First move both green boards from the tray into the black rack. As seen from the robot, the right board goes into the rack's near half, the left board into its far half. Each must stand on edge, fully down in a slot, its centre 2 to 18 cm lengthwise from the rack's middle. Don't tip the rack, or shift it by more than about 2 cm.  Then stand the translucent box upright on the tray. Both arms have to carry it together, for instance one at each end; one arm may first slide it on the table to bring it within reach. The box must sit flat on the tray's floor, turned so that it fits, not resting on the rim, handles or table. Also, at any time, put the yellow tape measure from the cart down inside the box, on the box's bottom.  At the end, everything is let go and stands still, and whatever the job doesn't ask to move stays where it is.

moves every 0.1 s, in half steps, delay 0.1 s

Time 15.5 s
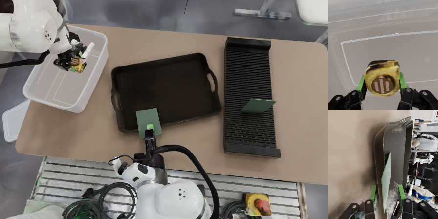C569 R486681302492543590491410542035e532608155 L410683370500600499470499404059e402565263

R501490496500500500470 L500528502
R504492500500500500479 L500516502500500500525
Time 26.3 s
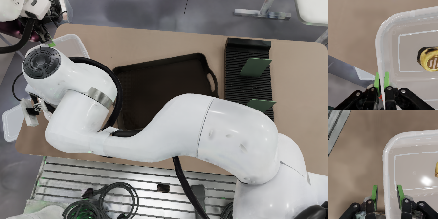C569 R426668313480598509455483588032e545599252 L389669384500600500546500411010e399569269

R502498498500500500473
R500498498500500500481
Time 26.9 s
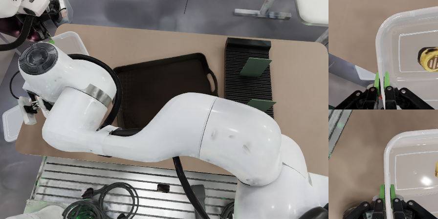C569 R426663313481598509454483587009e546597252 L390664385501600500547500412010e399569268

R574424509500480502491 L525422477498480500490
R623456517498466500491 L544454464498466500490
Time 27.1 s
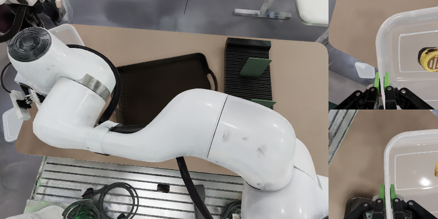C569 R430654313480598508451483586009e549593251 L390655384501600500550500414011e399567266

R660488526498460500491 L563486452498460500490
R657494527498458502491e623414485 L564490446500460502490
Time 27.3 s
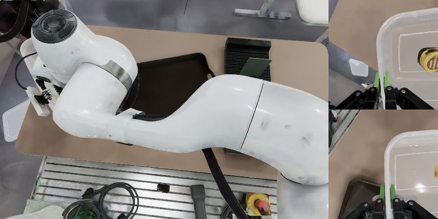C569 R444650316480598505440484578009e561584252 L396652381501600500562499421011e399565262

R647498528500458502491e599432474 L559492438500458502490
R645498530500458502491 L563494436500458500490
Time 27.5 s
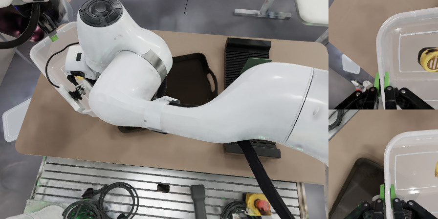C569 R460650320479598501428484568009e573576251 L403652376501600500573499432011e399562258

R641498535500458502491 L571494437500460500490
R638498537498458502491 L572494435498460502490
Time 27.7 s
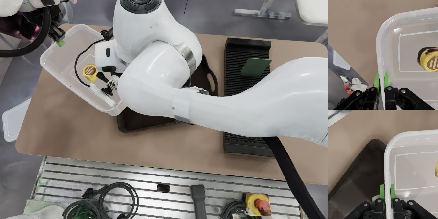C569 R476650323479598499419484556009e581571249 L410652370501600500583499444011e399560253

R632496540498458502491 L576494432498458502490
R628494541498458502491 L578494430500458502490
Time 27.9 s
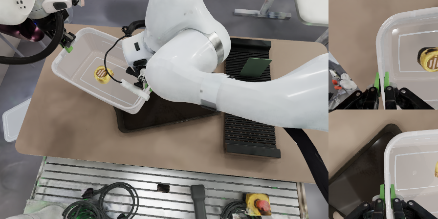C569 R490650328479598495411483542009e589568247 L418652363501600500591499458010e399558248

R622494543498458502491 L584492429500458502490
R618494544498458500491 L586494427500458502490
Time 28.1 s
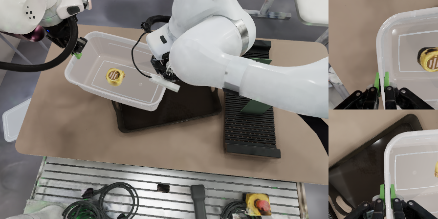C569 R504650333480598492405483528009e594568247 L427651356501600500596499472010e398557244

R613494546498458500491e532510512 L592494428500458502490
R609496549500458500491e531516518 L594494428500458502490
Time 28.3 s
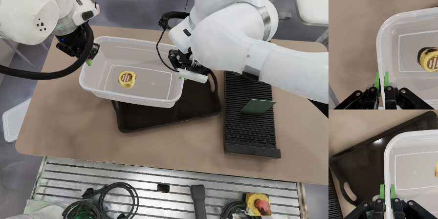C569 R516650338482598489402483513009e598569248 L437651349501600499599499488010e398556240

R601500548500460500491 L596500432500460502490
R594506547498462500491 L595504434500462502490
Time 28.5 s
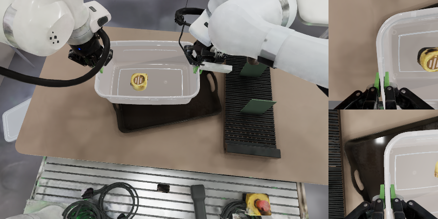C569 R528650343484598486401483498009e601570250 L448651342501600500600499503010e398555237

R556524529498476500491 L559522456500476502490
R522536513498490500491 L522534479500490502490
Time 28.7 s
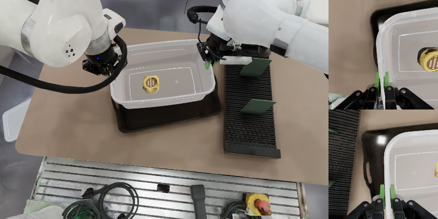C569 R537652347485598484402483486009e604573253 L458653336501600500599499515010e399555236

R498524502e518514512 L494526497
R500504502e515510508 L496506497
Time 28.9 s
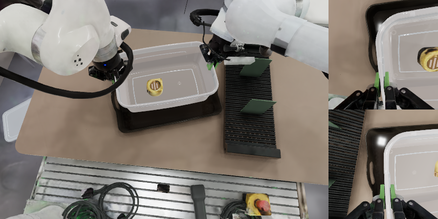C569 R538656348486597483403483484009e606575255 L459657335501600500598499518010e400555237

R502490500 L498490496
R500494498 L495492495
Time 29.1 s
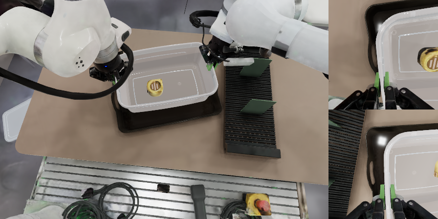C569 R538656348486598483403483483009e607576255 L459657335501600500598499518010e400555237

L493494495
L493494495
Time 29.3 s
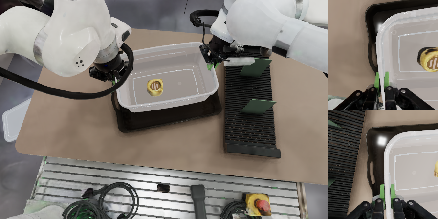C569 R538656348486598483403483483009e607576255 L459657335501600500598499518010e400555237

L496494497
L496496499
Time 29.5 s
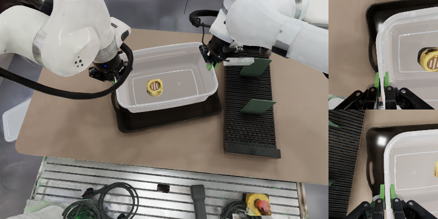C569 R538656348486597483403483483009e607576255 L459657335501600500598499518010e400555237

hold
hold
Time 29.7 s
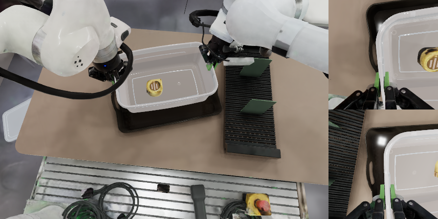C569 R538656348486597483403483483009e607576255 L459656335501600500598499518010e400555236

hold
R502522502 L498522498
R502542502 L498544498
R502552504 L498554500
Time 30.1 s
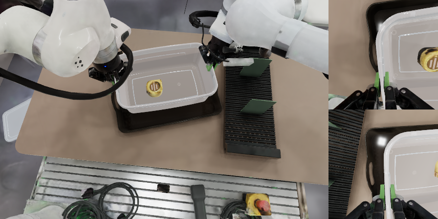C569 R538658348486597482403483484009e607576256 L459658334500600500598500518010e400555237

R505542505e526524517 L499544504
R504524503e528522515 L498526502
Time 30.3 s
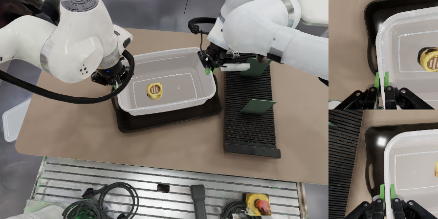C569 R538663348486597482403483484009e609578257 L459664334500600500598500518010e401556238

R504518501 L498520500
R504508501502500500537 L498512500500500500537
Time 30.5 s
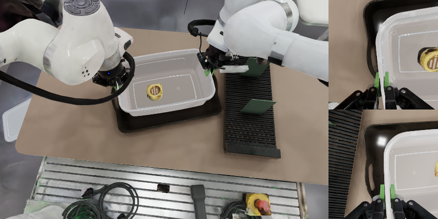C569 R538666348485597482403482484009e611580259 L459666334500600500598500518010e402556239

R502500502502500500537 L496504500500500500537
R502498502502500500536e519514508 L498500500500500500535
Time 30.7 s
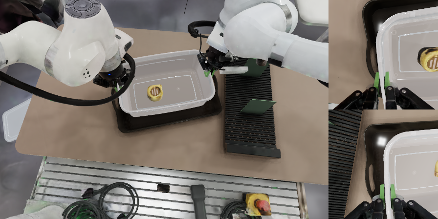C569 R538666348486597483403483484014e612581259 L458667334500600500598500518017e402556239

R496502497500498500528e522522511 L506498501500500498525
R498486502500498500519 L508480499500500498515
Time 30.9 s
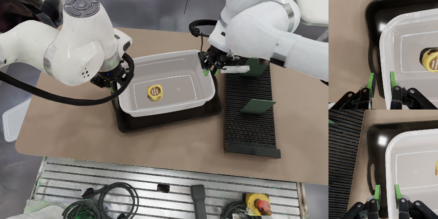C569 R539666348486598483403483484031e613581259 L458667334499600500598501518036e402556239

R501464506500498500511 L506462501500500498506
R503430510 L504432500
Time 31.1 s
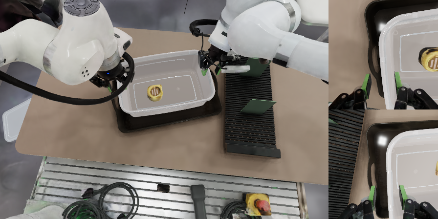C569 R539664349486598483403483483045e614582260 L458665335500600500598500518047e401556239

R507418511 L504418498
R509430511e505508505 L504426500
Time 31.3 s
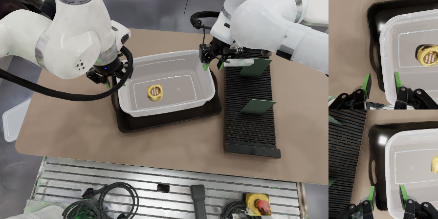C569 R540656350486598484403484483046e613581259 L458657335500600500598500518047e400555237

R505450507e509516511 L504446500
R500482504 L504480501
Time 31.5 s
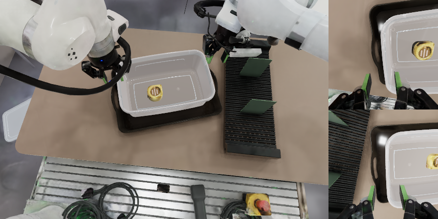C569 R541649351486598483403483483046e612581259 L458650334500600500598500518047e398555235

R500498502 L504496500
L504502500
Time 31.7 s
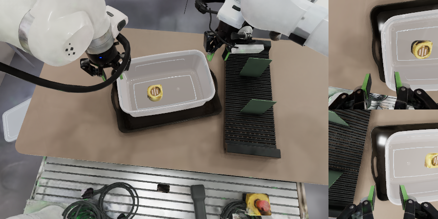C569 R541648351486598483403483483046e613582260 L458648335500600499598500518047e398555235

L504502501
L504500501
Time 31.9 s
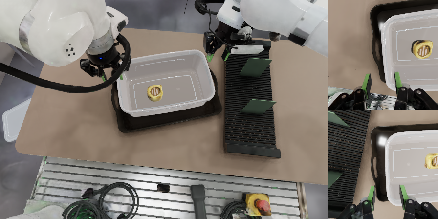C569 R541648351486598483403483483046e613582260 L458648334500600499598500518047e398555235

L504500501
hold
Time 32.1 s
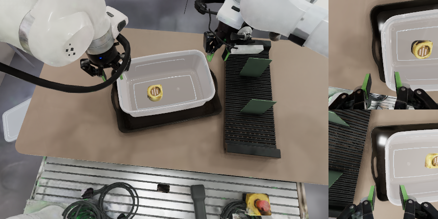C569 R541648351486598483403483483046e613582260 L458648334500600499598500518047e398555235

hold
hold
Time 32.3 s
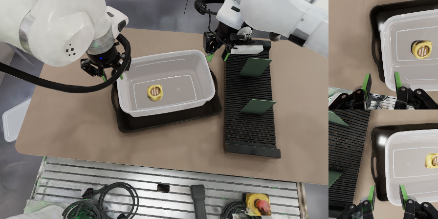C569 R541648351486598483403483483046e613582260 L458648335500600500598500518047e398555235

hold
hold
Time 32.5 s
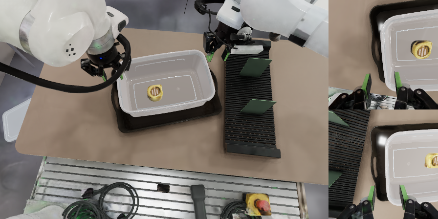C569 R541648351486598483403483483046e613582260 L458648335500600500598500518047e398555235

hold
hold
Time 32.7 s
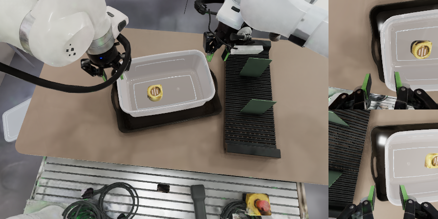C569 R541648351486598483403483483046e613582260 L459648335500600500598500518047e398555235

hold
hold
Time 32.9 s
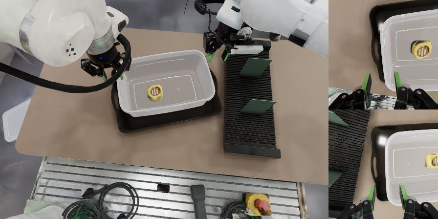C569 R541648351486598483403483483046e613582260 L459648335500600500598500518047e398555235

hold
hold
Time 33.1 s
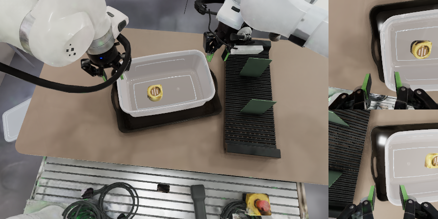C569 R541648351486598483403483483046e613582260 L459648335500600500598500518047e398555235

hold
hold
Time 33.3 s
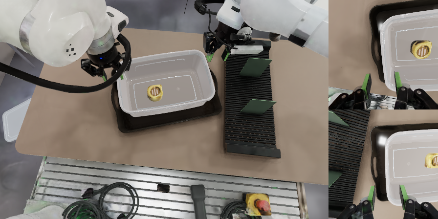C569 R541648351486598483403483483046e613582260 L459648335500600500598500518047e398555235

hold
hold
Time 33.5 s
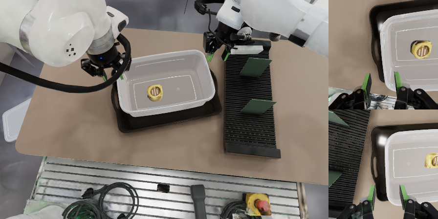C569 R541648351486598483403483483046e613582260 L459648335500600500598500518047e398555235

done
